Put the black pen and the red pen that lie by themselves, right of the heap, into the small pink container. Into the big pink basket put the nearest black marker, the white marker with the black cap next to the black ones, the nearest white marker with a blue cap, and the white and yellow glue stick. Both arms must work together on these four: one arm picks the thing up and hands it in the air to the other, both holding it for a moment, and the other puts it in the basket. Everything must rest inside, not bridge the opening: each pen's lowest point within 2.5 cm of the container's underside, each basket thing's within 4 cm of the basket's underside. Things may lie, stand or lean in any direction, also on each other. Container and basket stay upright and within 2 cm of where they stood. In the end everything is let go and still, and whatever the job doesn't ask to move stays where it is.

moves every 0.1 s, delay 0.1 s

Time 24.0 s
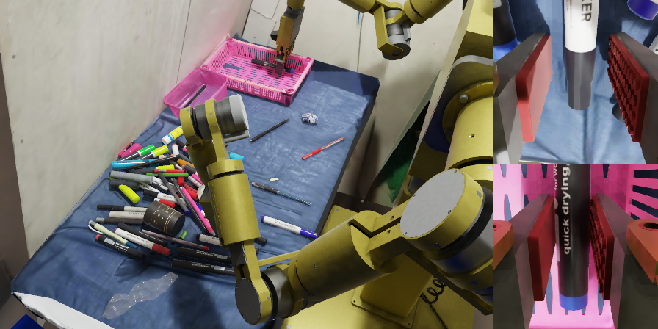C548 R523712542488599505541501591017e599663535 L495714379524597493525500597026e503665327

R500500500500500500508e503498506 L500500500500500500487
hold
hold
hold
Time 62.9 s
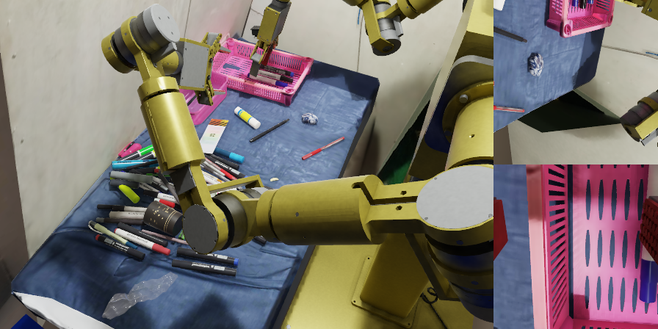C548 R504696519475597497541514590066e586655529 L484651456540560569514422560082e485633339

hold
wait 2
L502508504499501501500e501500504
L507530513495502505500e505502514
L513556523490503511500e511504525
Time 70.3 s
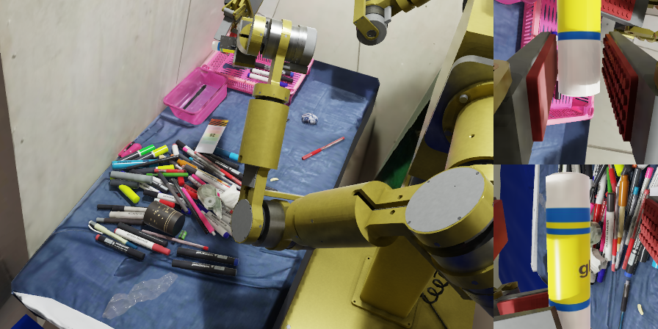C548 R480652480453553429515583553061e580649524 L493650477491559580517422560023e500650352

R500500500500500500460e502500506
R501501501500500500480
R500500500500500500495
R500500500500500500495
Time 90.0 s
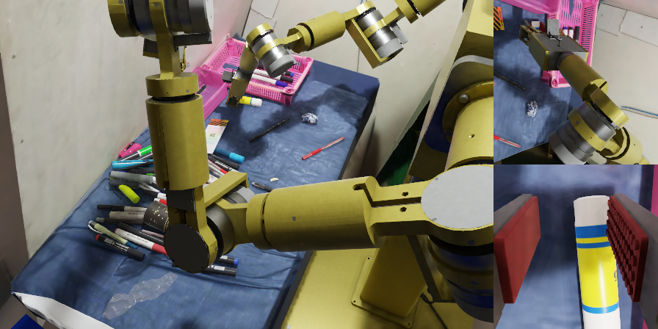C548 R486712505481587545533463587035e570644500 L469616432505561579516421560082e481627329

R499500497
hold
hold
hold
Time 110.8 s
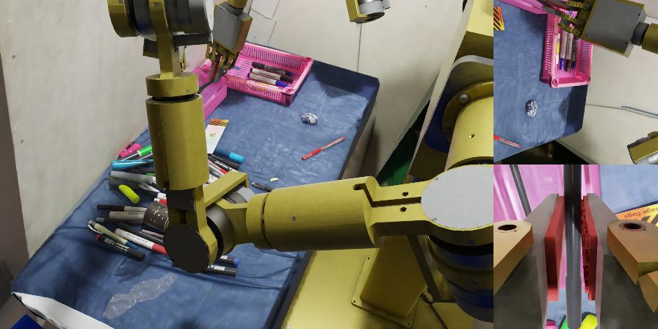C548 R473691501472596496579521443008e568626525 L469615432505561579516421560082e481627329

R495504502
R494506503
R495504503500499501500
R495504503
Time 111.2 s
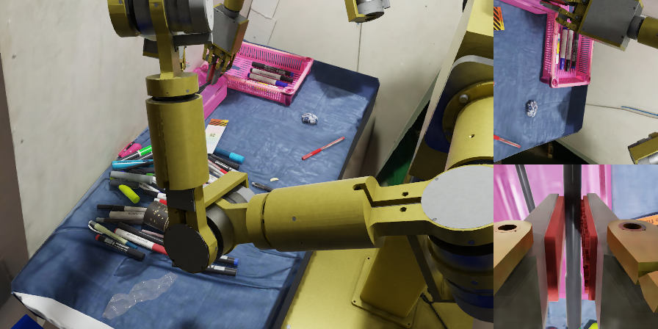C548 R471693502471596496580522444008e568625524 L469615432505561579516421560082e481627329

R495505503
R496504503
R496503502
R496503502
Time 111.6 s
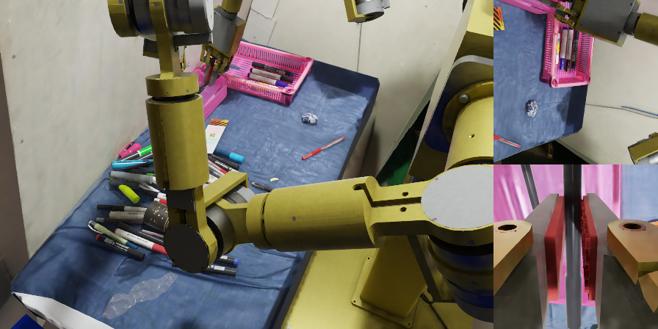C548 R469695503471596496580522444008e567624523 L469615432505561579516421560082e481627329

R497503502
R497502502
R497502502500499501500
R497502501
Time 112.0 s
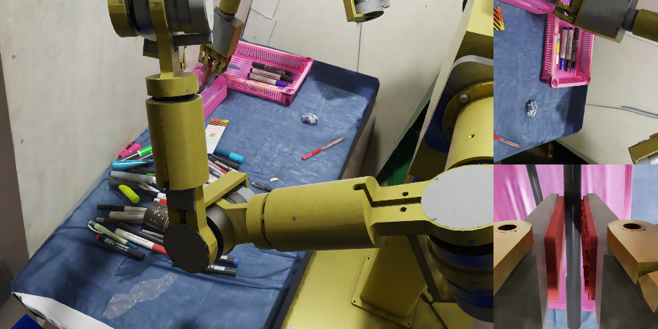C548 R468696504471596496580522445008e567624522 L469615432505561579516421560082e481627329

R498502500
R499502501
R498502501
R498501501
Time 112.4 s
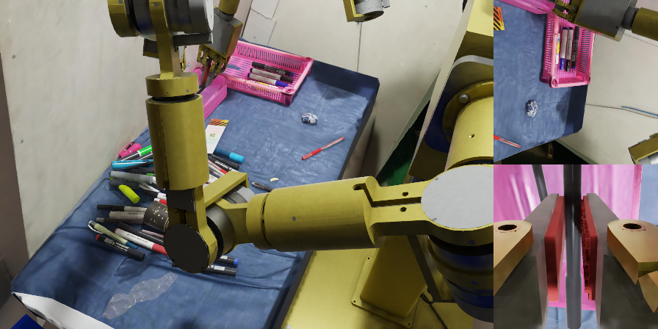C548 R467696504470595496580523445008e567623522 L469615432505561579516421560082e481627329

R498501501
R498501501
R499501501
R498501501
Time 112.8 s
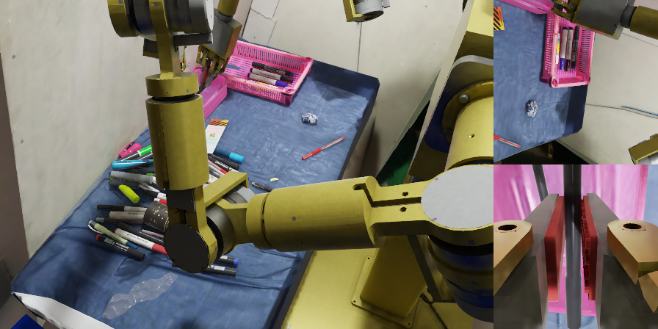C548 R466697505470595496580523445008e566623521 L469615432505561579516421560082e481627329

R498502500
R498502500
R499501501
R499501501e500497503
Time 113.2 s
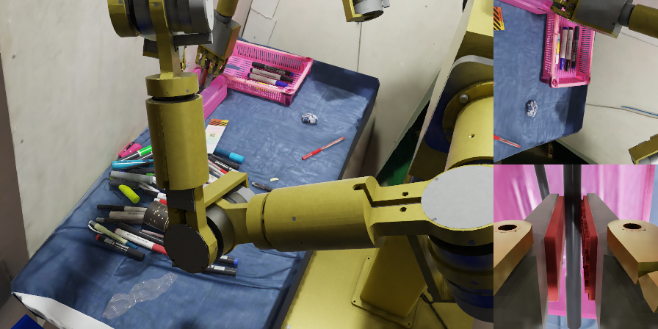C548 R466698505470595496580523445008e566623521 L469615432505561579516421560082e481627329

R498501501
R499500502
hold
hold
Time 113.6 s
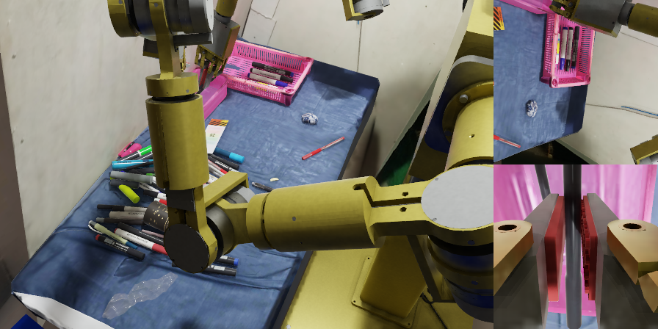C548 R465698505470595495581522445008e566622521 L469615432505561579516421560082e481627329

hold
R497505501501499501500
R496511502501500502500
R496511503
R497512502501500501500
R497512502502500502500
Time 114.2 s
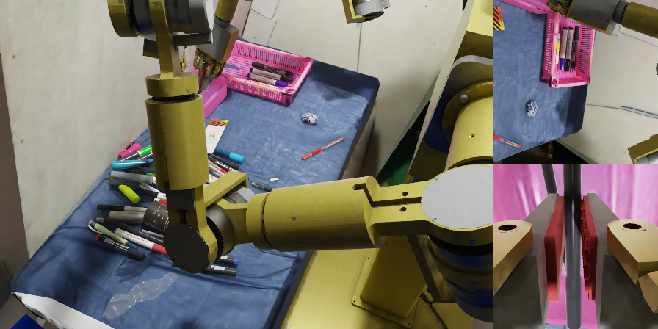C548 R463702506468595496580525445008e566623521 L469615432505561579516421560082e481627329

R497513502
R498512502
R498510501
R498507500
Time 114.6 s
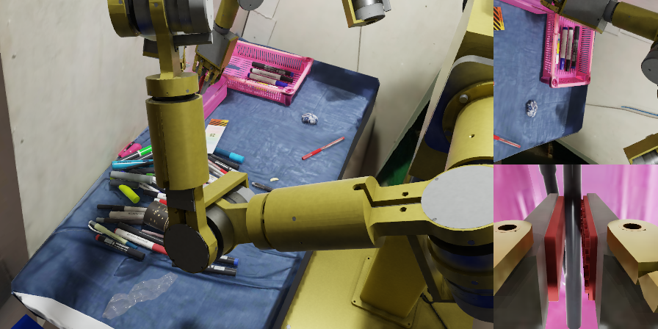C548 R462706507466594498579527446008e566625520 L469615432505561579516421560082e481627329

R499506500
R499505501
R500504501
R500502500500500500512
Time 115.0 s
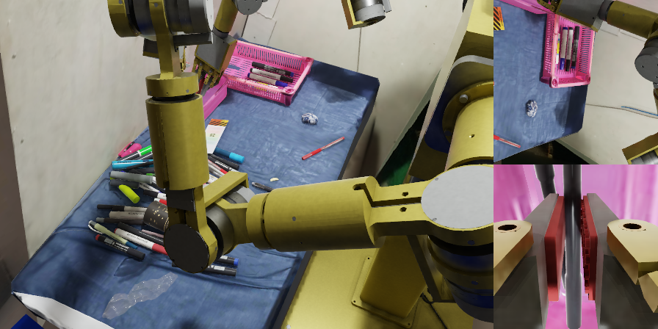C548 R461709507466594498580527446008e566625519 L469615432505561579516421560082e481627329

R500501500500500500512
R500500500500500500509
hold
hold
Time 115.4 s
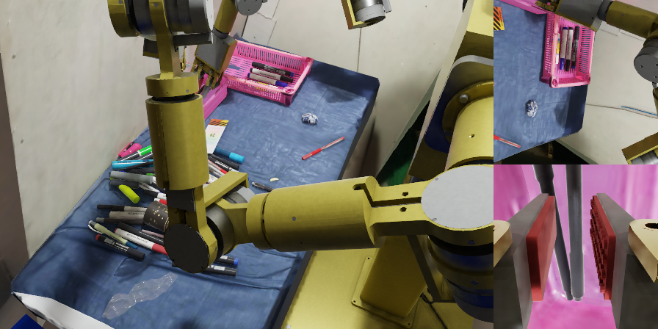C548 R461709507466594498579527446018e566626519 L469615432505561579516421560082e481627329

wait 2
R502491499
R504481498
R513473493500501500500
R524469488500502498500
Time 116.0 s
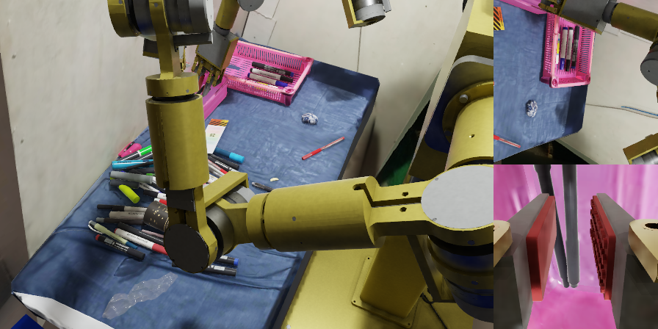C548 R463704506467594498579527446018e567626521 L469615432505561579516421560082e481627329

R531470485500503497540
R534471483500504497540
R534473482500503497540e504509503
R532475483500503497535e502509498
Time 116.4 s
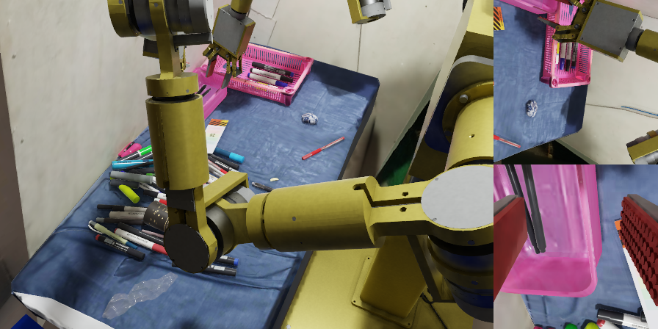C548 R477690500471596500578523442054e569628526 L469615432505561579516421560082e481627329

R525481485500502498523
R518487489500501499512
R509493495
R501498499
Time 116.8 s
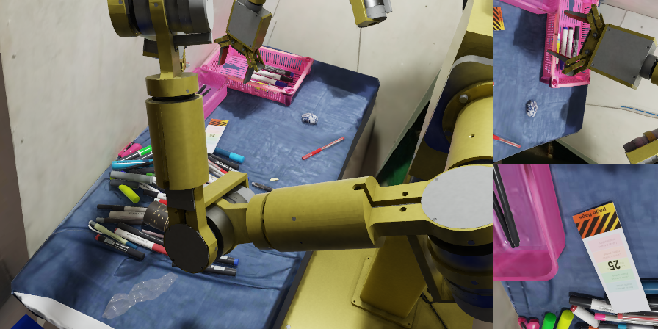C548 R487683495474596501576522439081e570630526 L469615432505561579516421560082e481627329

hold
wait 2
R508506494500501498500e500505496
R528522481500503494500e502520488
R553538465501505490500e507538477
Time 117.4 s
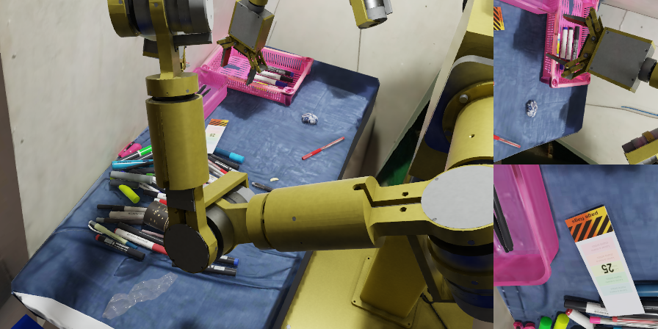C548 R491685493477597502576519437081e571633524 L469615432505561579516421560082e481627329

R574543454501507487500e513550467
R586539450501508487500e519555459
R588530450500510489500e526554455
R584518457499512491500e530548454
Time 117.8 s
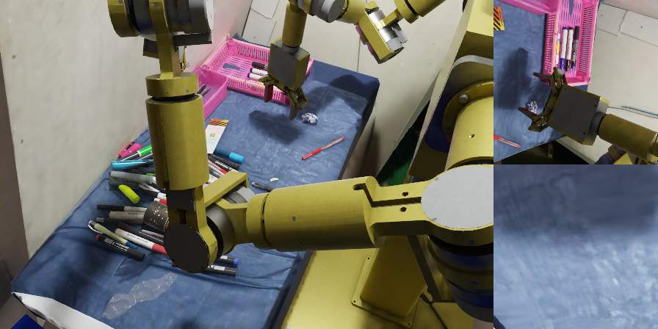C548 R524702475495600506569508428081e577652510 L469615432505561579516421560082e481627329

R574509466498511493500e530539457
R556503475498509495500e525527466
R533500485498506497500e515515479
R512500494e506505492
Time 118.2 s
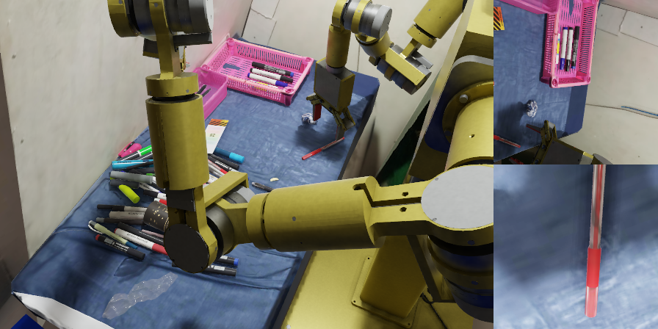C548 R552705463505600505557501418081e588667495 L469615432505561579516421560082e481627329

R502500499
hold
hold
hold
R498504497500501500460
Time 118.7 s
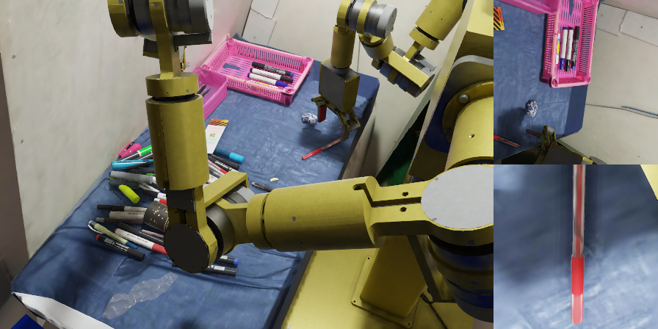C548 R554705462506600504557500418081e589668493 L469615432505561579516421560082e481627329

R496506495501501500460
R497504497501500500460e494495510
R497505498500500500477e494494514
R496506500
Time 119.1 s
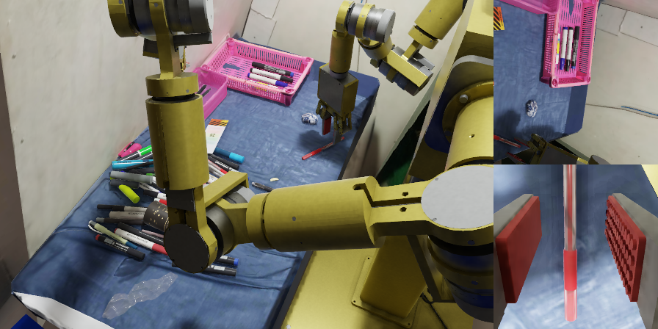C548 R553707460506600504556500417030e588668494 L469615432505561579516421560082e481627329

R497506498
R499503498
R499503499e497497508
R499505499e497496509
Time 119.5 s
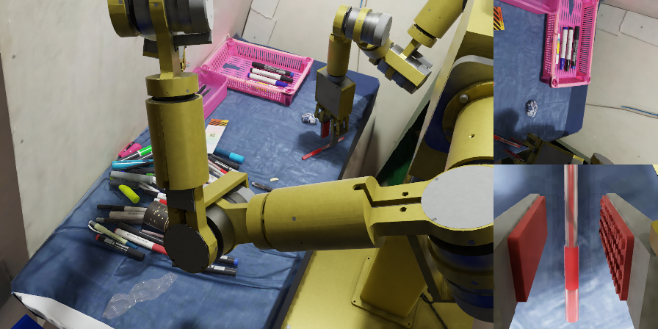C548 R552709459506600504556500417027e588667496 L469615432505561579516421560082e481627329

R499505501
R499505500500501499500
R499503500
R500503500
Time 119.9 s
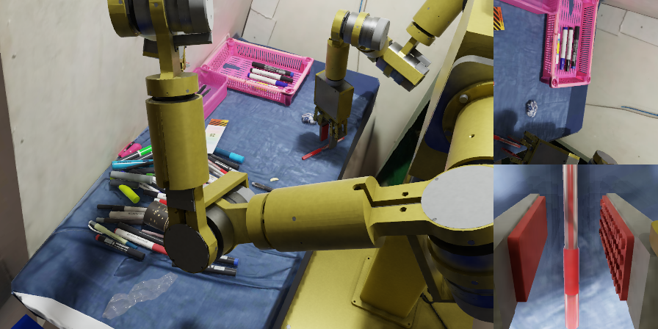C548 R551711459507600504555500417027e587667498 L469615432505561579516421560082e481627329

R500503500
R500503500
R500503500
R500503501
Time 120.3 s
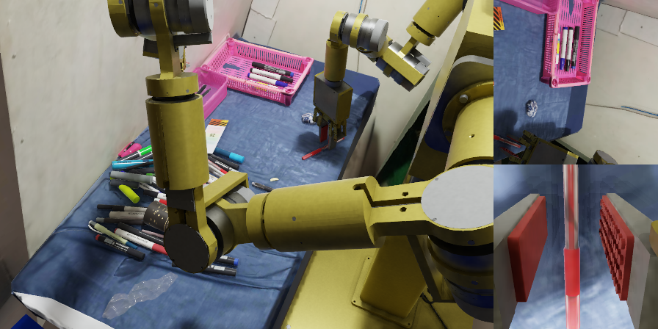C548 R551712459507600504555500416027e587667499 L469615432505561579516421560082e481627329

R500503501
hold
R501501500
R500502500
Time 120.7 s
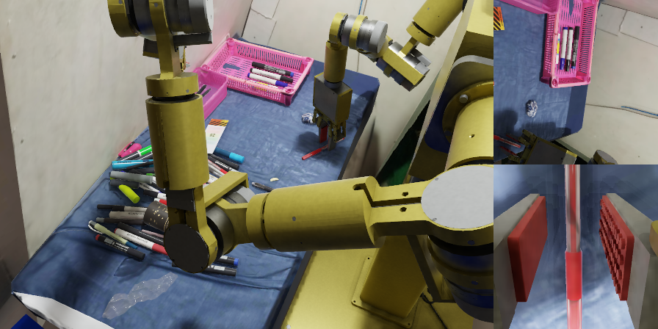C548 R551713459507600504555500416027e588667499 L469615432505561579516421560082e481627329

R500503500
R500502500
R500502500
R500502500
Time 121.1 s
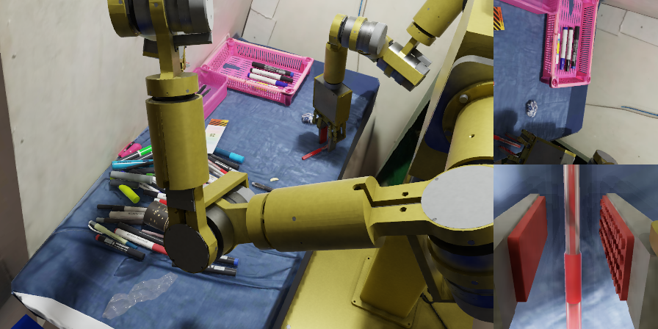C548 R551714459507600504555500416027e588667499 L469615432505561579516421560082e481627329

R501502500
R501502500
R500502500
hold
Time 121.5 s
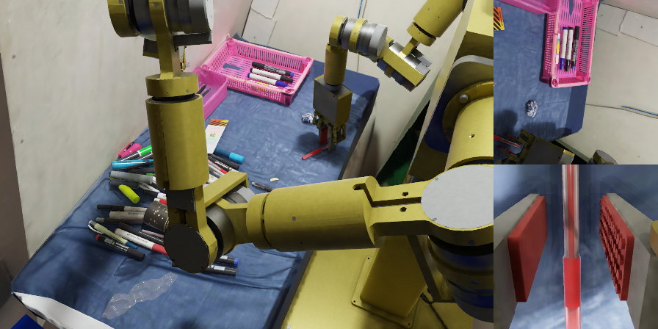C548 R551714459507600504555500416027e589668499 L469615432505561579516421560082e481627329

R500501500500500500480e503503496
R500501500500500500480e503503496
R501500500500500500487
hold
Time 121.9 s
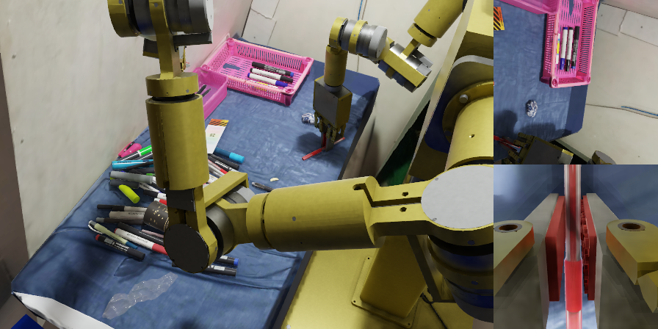C548 R551715459507600504555500417008e589668499 L469615432505561579516421560082e481627329

hold
hold
hold
hold
hold
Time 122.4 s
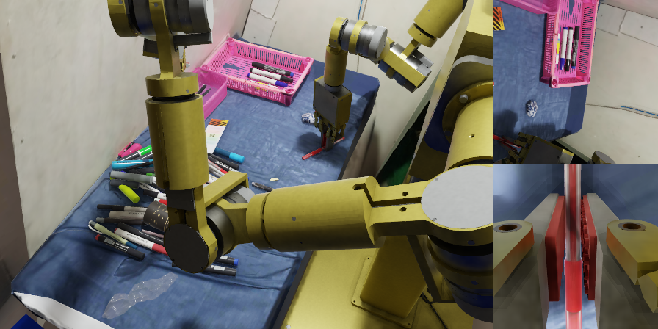C548 R551715459506600504555500416008e589668499 L469615432505561579516421560082e481627329

hold
R497491501
R494482503
R481475509500499501500
R471471514500498502500
R465470518501497504500
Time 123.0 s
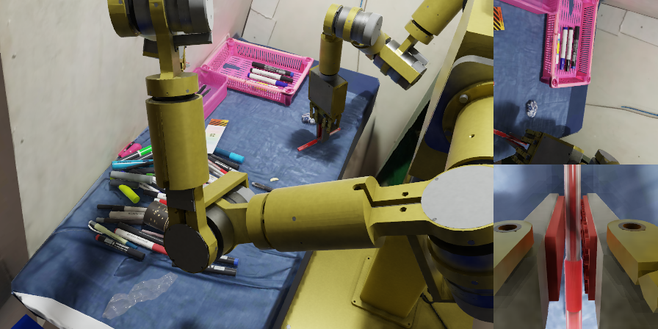C548 R546707462506600505556500417008e584663499 L469615432505561579516421560082e481627329

R463470520502496504500e475467520
R462471521502495505500e476465523
R460471523502494506500
R461471522502494506500
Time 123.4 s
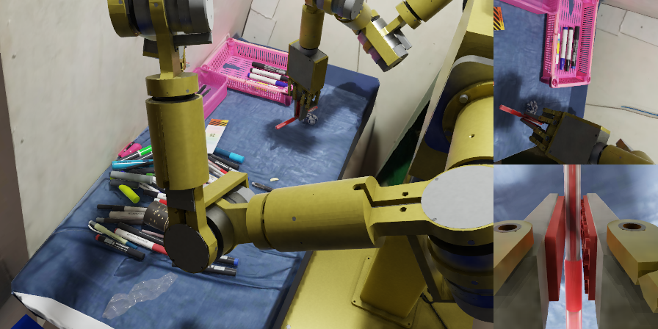C548 R530695470499600507562506422008e574650505 L469615432505561579516421560082e481627329

R461471522502494506500
R461472522502494506500
R462472522502495506500e489465519
R464472521502495506500e491465518
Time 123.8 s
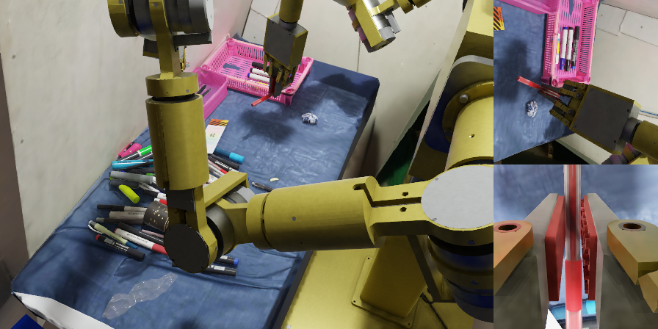C548 R513683479490599508569513429008e569638511 L469615432505561579516421560082e481627329

R465473522503494506500
R473480516502495505500
R481485511501496504500
R486496508501498502500
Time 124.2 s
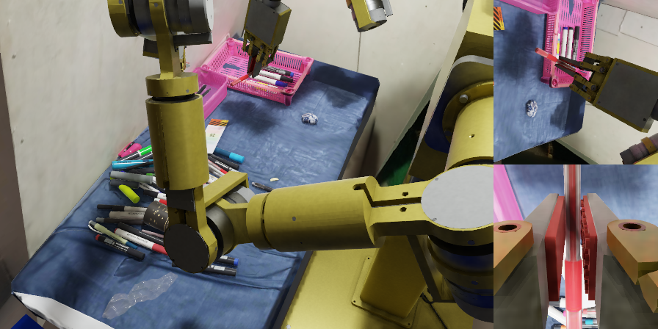C548 R500673486481598510574521435008e566627517 L469615432505561579516421560082e481627329

R489505507
R490507506500499501500e501496506
R490507506e501497507
R491507507501499500500
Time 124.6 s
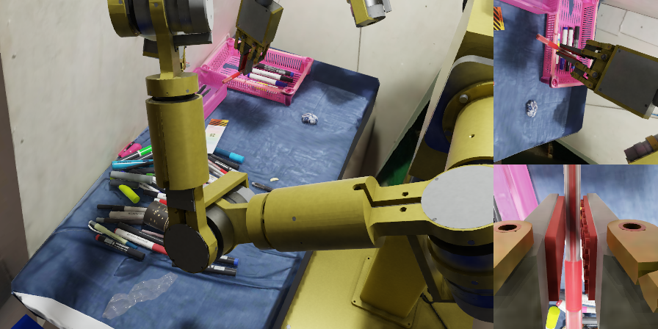C548 R494674489479597509574522437008e566625519 L469615432505561579516421560082e481627329

R491507506501499501500
R490507506
R490507506500499501500
R490507506
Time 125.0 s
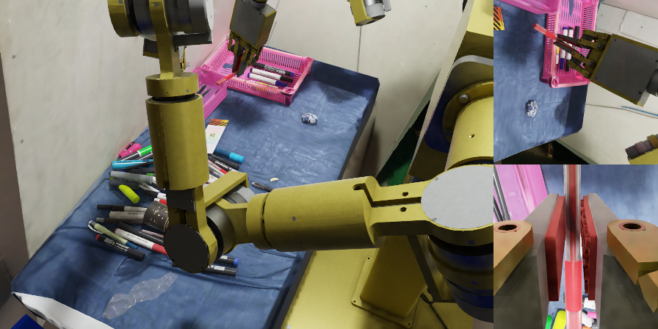C548 R490677491477597510575524438008e566625520 L469615432505561579516421560082e481627329

R490507506500499500500
R491507506501499501500
R491507506
R490508505500499501500
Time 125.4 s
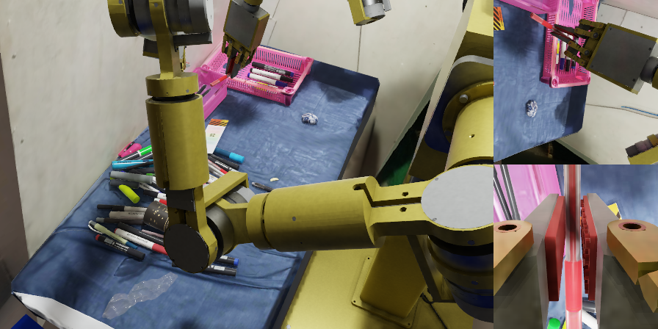C548 R486680494476597510575525439008e566625520 L469615432505561579516421560082e481627329

R490507505
R491507506500499500500
R490507506501498501500
R490507506
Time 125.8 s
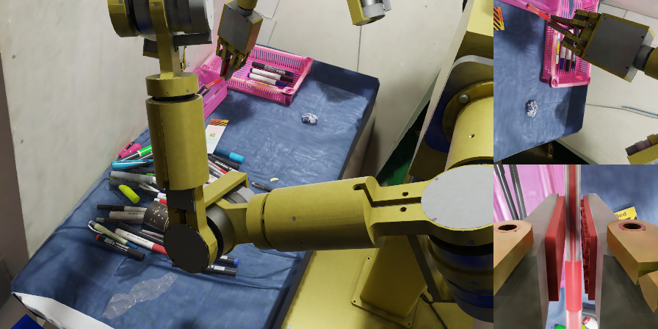C548 R481684496475596510576526441008e566625520 L469615432505561579516421560082e481627329

R491507506
R490507506500499501500
R490507505
R495504504
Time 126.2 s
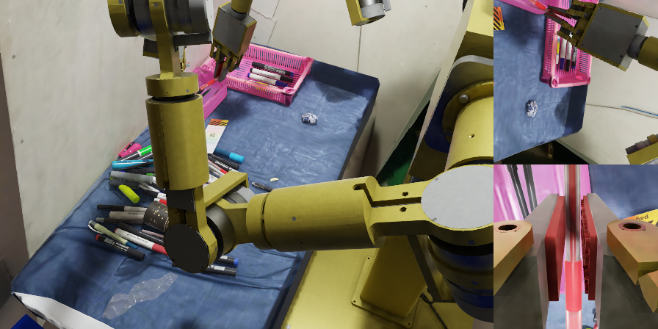C548 R477688499474596510577527442008e566624520 L469615432505561579516421560082e481627329

R496504503
R493504503500499501500e500504496
R494504504e500504497
R495505502
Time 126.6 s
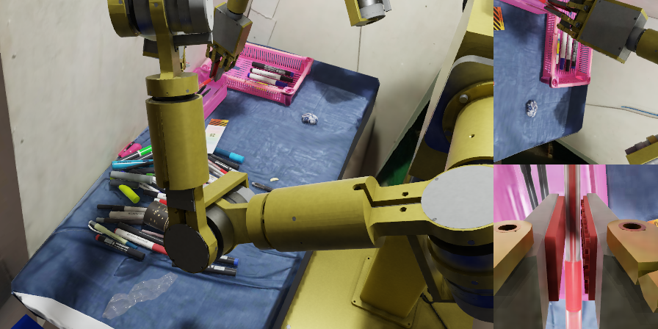C548 R474689501472595510577529443008e566624519 L469615432505561579516421560082e481627329

R495504503501499500500
R495503502
R495503502
R496503502500500501500
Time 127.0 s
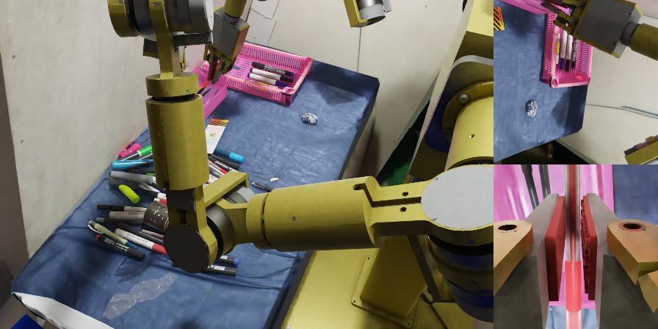C548 R472691502472596510578528444008e565625518 L469615432505561579516421560082e481627329

R496502502
R497502502
R497502502
R497502502500499500500
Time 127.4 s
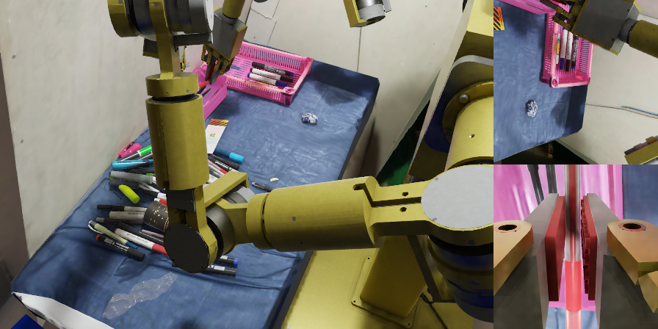C548 R471692502472595510577529444008e565624517 L469615432505561579516421560082e481627329

R497502501
R498501501
R498501501
R498501501
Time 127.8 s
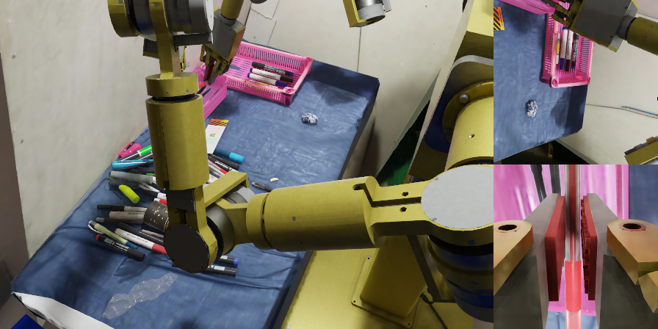C548 R469693503472595510578529444008e565624517 L469615432505561579516421560082e481627329

R498501501
R498501501
R499501501500499501500
R498501501
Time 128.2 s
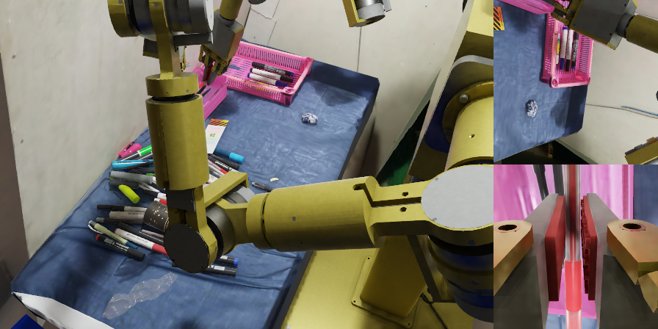C548 R469693503471595510578529445008e565623516 L469615432505561579516421560082e481627329

R498501501
R499501500
R498501501
R498501501
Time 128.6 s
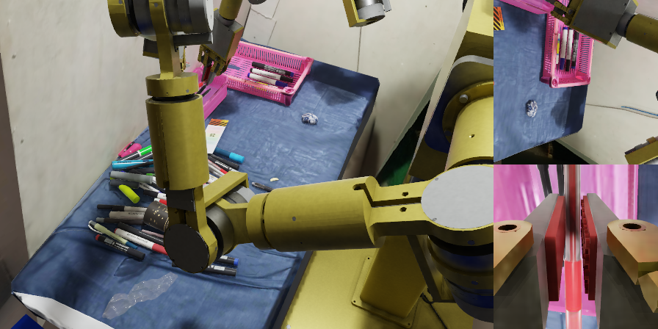C548 R468694504471595510578530445008e565624517 L469615432505561579516421560082e481627329

R498500501
R498500501
R499500500
hold
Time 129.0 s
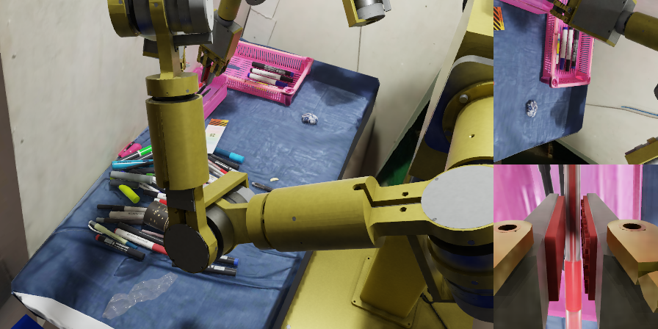C548 R467695504471595510578530445008e565623516 L469615432505561579516421560082e481627329

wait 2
R499505500
R499510501
R499511501
R499511501
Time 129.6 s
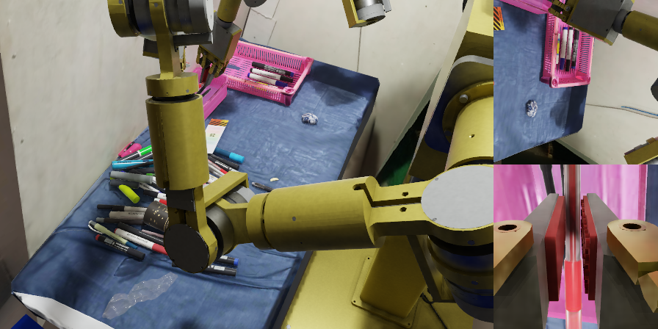C548 R466696504470595510578530445008e565624516 L469615432505561579516421560082e481627329

R498511501
R498511501
R498511501
R498511501
